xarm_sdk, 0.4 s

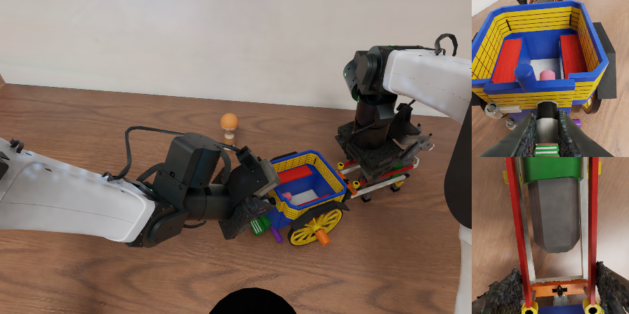R 431 -230 103, 10 -20 -98, -90 -44 -1, 57. L 313 -30 111, 43 -75 -50, -89 -45 -9, 15. Camera -25 2 567, 70 4 -71, 9 -100 3
right.set_servo_cartesian([431.1, -229.9, 103.5, -179.7, -12.8, -63.9])
right.set_gripper_position(527)
left.set_servo_cartesian([312.6, -29.6, 111.1, -169.9, -59.2, -71.8])
left.set_gripper_position(140)

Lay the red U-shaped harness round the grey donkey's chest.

right.set_servo_cartesian([431.1, -231.4, 101.5, -180.2, -13.1, -63.4])
right.set_gripper_position(481)
left.set_servo_cartesian([312.7, -29.7, 111.2, -169.9, -59.2, -71.8])
left.set_gripper_position(81)
